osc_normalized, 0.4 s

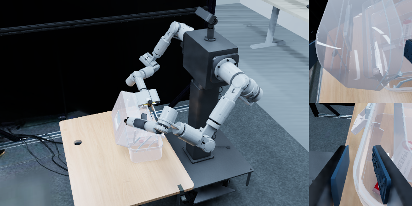R 338 -5 97, -5 86 -51, 100 8 3, 25. L 525 230 272, 14 -86 -50, -88 13 -46, 93. Camera 869 1474 1279, -28 -78 -56, -94 34 0

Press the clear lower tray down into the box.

[-0.007, -0.010, 0.068, 0.000, -0.008, 0.004, 0.51, -0.105, 0.031, -0.033, -0.091, -0.147, -0.038, -0.99]
